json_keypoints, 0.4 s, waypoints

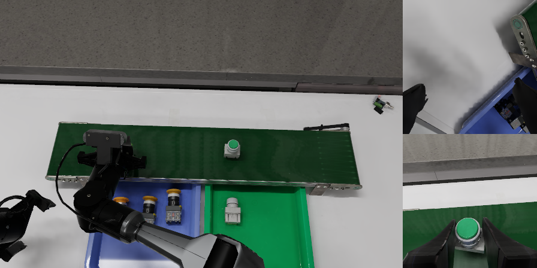R 402 168 131, 89 -5 -46, -6 -100 -1, 28. L 216 334 93, 31 -19 -93, 75 -56 36, 99. Camera 17 -7 871, 48 -1 -88, 1 -100 2
{"right": {"points": [294.9, 173.8, 185.6, 402.9, 191.4, 131.1, 400.1, 143.9, 130.9]}, "left": {"points": [178.3, 356.7, 204.7, 260.3, 300.8, 114.7, 171.5, 367.4, 71.4]}}

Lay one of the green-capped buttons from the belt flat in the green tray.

{"right": {"points": [295.0, 173.7, 195.4, 402.9, 178.6, 142.2, 401.7, 158.6, 141.8]}, "left": {"points": [178.2, 356.8, 204.9, 260.5, 300.7, 115.1, 171.4, 367.6, 71.5]}}
